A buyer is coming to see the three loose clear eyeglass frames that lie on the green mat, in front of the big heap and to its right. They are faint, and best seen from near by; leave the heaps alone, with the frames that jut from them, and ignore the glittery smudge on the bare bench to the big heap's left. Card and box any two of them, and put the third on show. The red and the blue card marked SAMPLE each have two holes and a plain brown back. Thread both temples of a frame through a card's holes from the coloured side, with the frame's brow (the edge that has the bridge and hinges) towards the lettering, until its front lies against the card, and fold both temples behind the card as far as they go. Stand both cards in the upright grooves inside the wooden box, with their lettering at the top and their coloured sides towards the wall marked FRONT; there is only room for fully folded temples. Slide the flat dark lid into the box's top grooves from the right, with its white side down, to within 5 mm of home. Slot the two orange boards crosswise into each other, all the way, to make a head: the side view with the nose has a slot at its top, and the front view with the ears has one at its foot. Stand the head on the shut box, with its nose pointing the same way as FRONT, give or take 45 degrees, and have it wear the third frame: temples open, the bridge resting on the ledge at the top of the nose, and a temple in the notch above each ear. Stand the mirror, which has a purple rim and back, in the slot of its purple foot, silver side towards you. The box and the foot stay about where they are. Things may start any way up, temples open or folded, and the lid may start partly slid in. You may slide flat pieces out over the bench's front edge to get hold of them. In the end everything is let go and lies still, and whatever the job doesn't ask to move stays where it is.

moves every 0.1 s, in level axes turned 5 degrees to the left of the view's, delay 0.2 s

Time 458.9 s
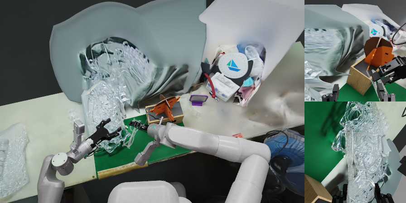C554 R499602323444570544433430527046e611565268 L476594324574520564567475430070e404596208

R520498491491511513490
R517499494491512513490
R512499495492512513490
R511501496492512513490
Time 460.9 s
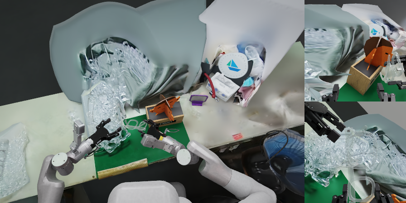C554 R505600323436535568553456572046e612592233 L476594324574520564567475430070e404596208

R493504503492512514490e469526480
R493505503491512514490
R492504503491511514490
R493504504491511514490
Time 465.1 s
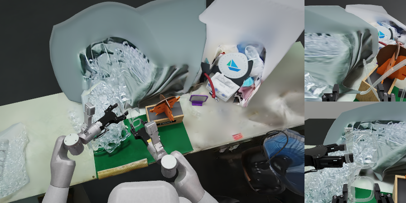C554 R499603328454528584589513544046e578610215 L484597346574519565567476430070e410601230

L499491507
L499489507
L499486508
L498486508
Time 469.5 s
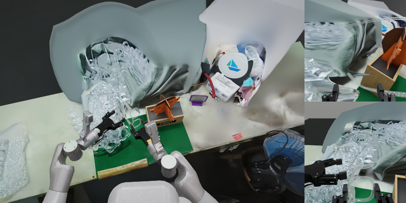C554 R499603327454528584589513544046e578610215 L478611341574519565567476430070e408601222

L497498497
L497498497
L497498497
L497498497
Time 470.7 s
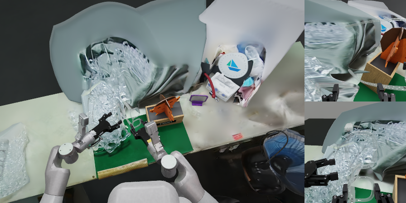C554 R499603327454528584589513544046e578610214 L475609338574519565567476430070e406599219

R506491501498502507490
R513481501495503514490
R517479501495504518490
R517481500495505518490
R517486499494505517490
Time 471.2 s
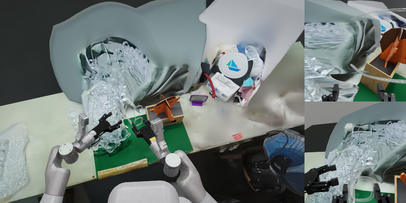C554 R504596328452524585586533539046e576610211 L475609338574519565567476430070e406599219

R516485500494504517490e495499489
R516487500494504518490e498499491
R518488501495505517490
R518491501494505517490
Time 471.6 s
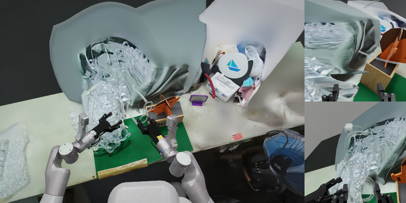C554 R509590328451519585578554532046e573610206 L475609338574519565567476430070e406599219

R517491500494505517490e497498490
R517492500495505517490e503498492
R517495500495504516490
R517498500494504517490
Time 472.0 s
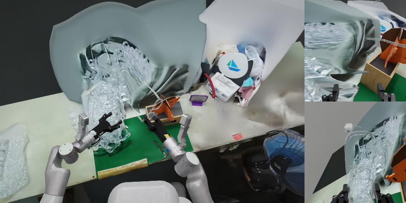C554 R516585328453513587563574523046e571609202 L475609338574519565567476430070e406599219

R517497501494505518490e503497491
R517499501494505517490e510497493
R516501500495504515490
R517502500495504516490
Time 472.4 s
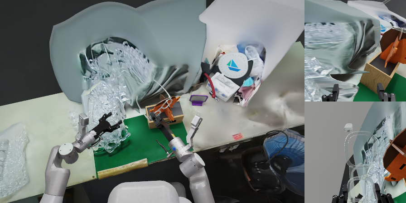C554 R523583328455508589542590513046e570608198 L475609338574519565567476430070e406599219

R517503500494504517490e505496490
R517505500494505517490e511496492
R516508499494504516490
R514512500494503515490
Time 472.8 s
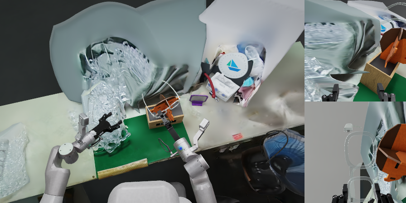C554 R529583329459504591519598504046e571607195 L475609338574519565567476430070e406599219

R513515502495504513490e507497493
R508511501497503508490e515497497
R501512500
R499511501
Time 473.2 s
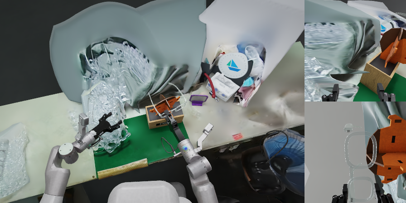C554 R534587329463503593501600497046e573606192 L475609338574519565567476430070e406599219

R499512502
R499510501e512499502
R498509501e514499503
R498509501
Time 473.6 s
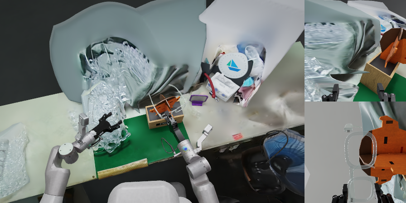C554 R534591330463503593500600497046e576606192 L475609338574519565567476430070e406599219

R498508502
R499505501
R499502501
hold
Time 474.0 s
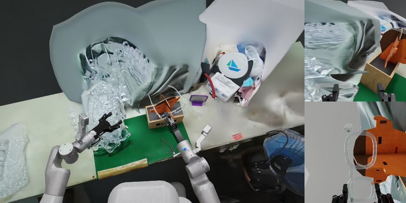C554 R534593330463503593501600497046e578605193 L475609338574519565567476430070e406599219

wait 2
R500509500
R501517499
R501516499
R500514499
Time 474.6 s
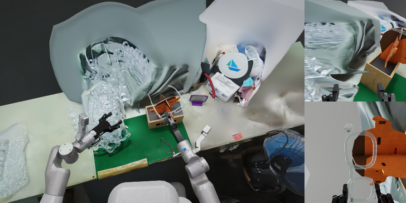C554 R534597330463502593501600498046e578605193 L475609338574519565567476430070e406599219

R499512499
R499514499
R499509499e506499501
R499508499e507499501
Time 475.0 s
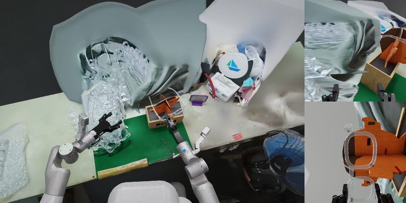C554 R534601330463503593501600498046e579605192 L475609338574519565567476430070e406599219

R499508500
R500508501
R500506501
R500506500
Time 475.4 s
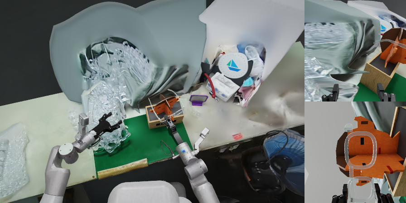C554 R534603330463503593501600497046e580605192 L475609338574519565567476430070e406599219

R500506500
R500505500
R499502499
hold
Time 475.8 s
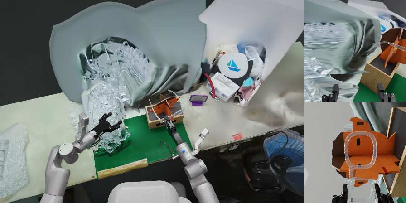C554 R534605330463503593501600497046e580605192 L475609338574519565567476430070e406599219

hold
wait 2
R500501500500499501514
R500501500500499501513
R501501500500500500511
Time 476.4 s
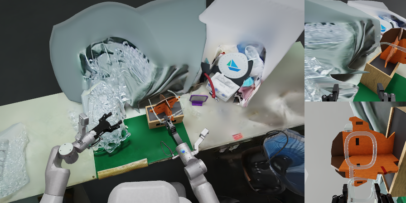C554 R534605330462503593500600497051e580605192 L475609338574519565567476430070e406599219

hold
hold
hold
hold
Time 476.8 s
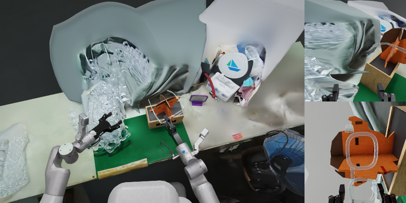C554 R534605330462503593500600497058e580604192 L475609338574519565567476430070e406599219

R503500492
R507500485
R509501479499500500506
R508501478499500499506
R506502482
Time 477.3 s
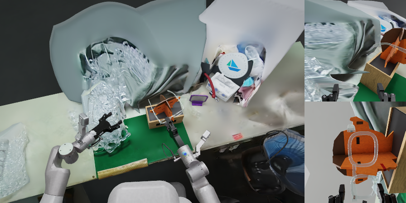C554 R536605326463502593500600498059e582602188 L475609338574519565567476430070e406599219

R505502485500500500508
R505501487500500500507
R504502489499499500505
R503501491
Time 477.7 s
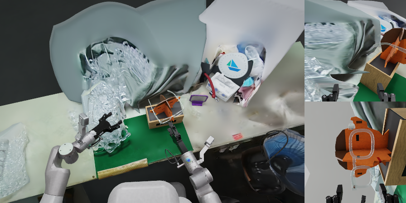C554 R539605319462502593500600498069e584598181 L475609338574519565567476430070e406599219

R503500492
R502500493
R502501493
R502501493
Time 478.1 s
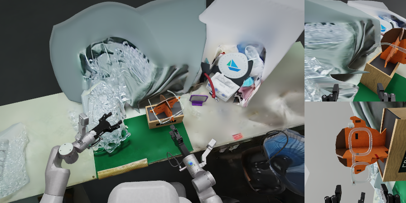C554 R540605316462503592500600497070e585596179 L475609338574519565567476430070e406599219

R502501495e496497494
R501500498e496499497
hold
hold
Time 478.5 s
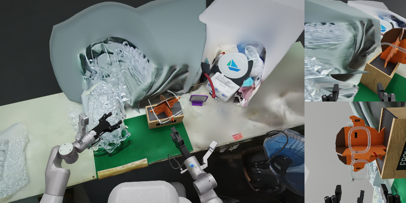C554 R540605315462503592500600497070e585595177 L475609338574519565567476430070e406599219

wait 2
L497496497
L494491494
L492489494
L492489494
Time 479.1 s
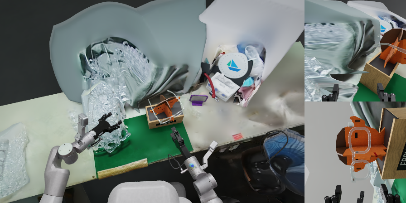C554 R541605315462503592500600497070e585595177 L474607337574519565567476430070e405598218

L492490493
L492489493
L495493495
L495493495
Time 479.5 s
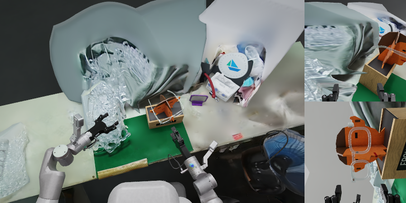C554 R541605315462503592500600497070e585595177 L471603335574519565567476430070e403596216

L494492494
L493489493
L493489493
L493489493
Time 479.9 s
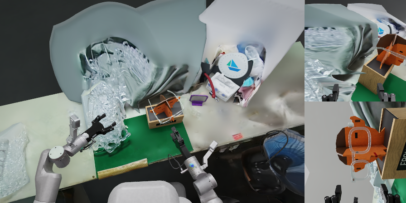C554 R541605315462503592500600497070e585595177 L468599332574519565567476430070e401594213

L492490493
L495493496
L498498498
hold
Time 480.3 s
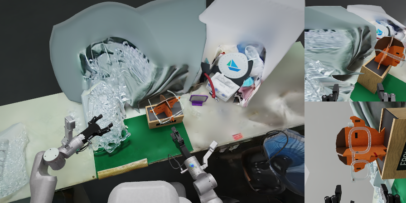C554 R541605315462503592500600497070e585595177 L466596330574519565568476430070e399593211

hold
hold
hold
hold
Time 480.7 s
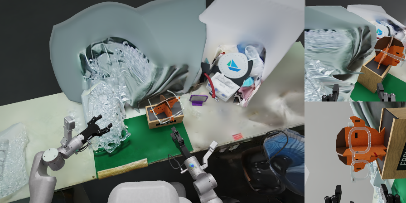C554 R541605315462503592500600497070e585595177 L466596330574519565567476430070e399593211

hold
hold
hold
hold
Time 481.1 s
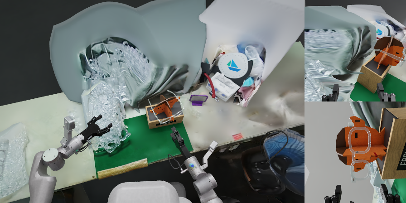C554 R541605315462503592500600497070e585595177 L466596330574519565567476430070e399593211

hold
hold
hold
hold
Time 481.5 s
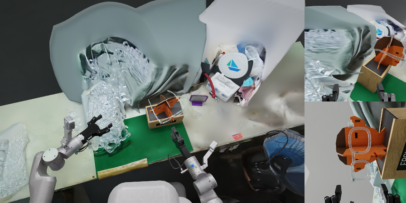C554 R541605315462503592500600497070e585595177 L466596330574519565567476430070e399593211

hold
hold
hold
hold
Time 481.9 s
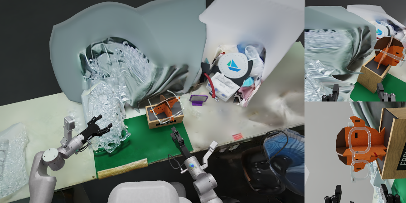C554 R541605315462503592500600497070e585595177 L466596330574519565567476430070e399593211

done
